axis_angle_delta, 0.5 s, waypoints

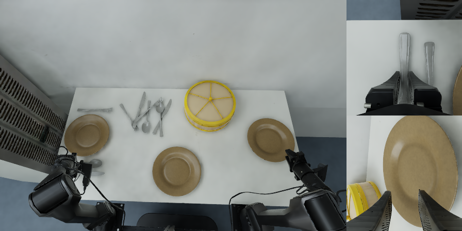R 247 -488 102, 81 10 -57, -54 -23 -81, 28. L 181 495 16, 1 34 -94, 100 -2 0, 14. Camera 12 -1 990, 43 2 -90, 1 -100 -2

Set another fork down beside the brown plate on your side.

right position: 0.0 0.0 0.0; rotation: 0.45 0.47 0.76 0.1; gripper: 2.8
left position: 0.1 0.0 1.3; rotation: 0.13 0.35 0.93 0.1; gripper: 2.5
